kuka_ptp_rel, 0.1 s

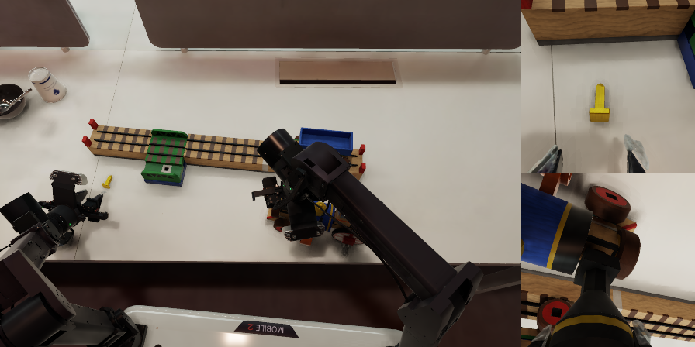R joints 45 108 108 -76 8 -151, 313 -32 176, 24 6 -97, -25 97 0, 46. L joints 45 86 36 1 40 37, 317 464 50, 77 -10 -63, -12 -99 1, 41. Camera 15 5 878, 43 4 -90, 8 -100 0

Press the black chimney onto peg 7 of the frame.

R: PTP_REL {A1 0.00, A2 -0.11, A3 -0.43, A4 0.36, A5 0.00, A6 -0.01}
R: GRIP(0.0)
L: GRIP(42.0)
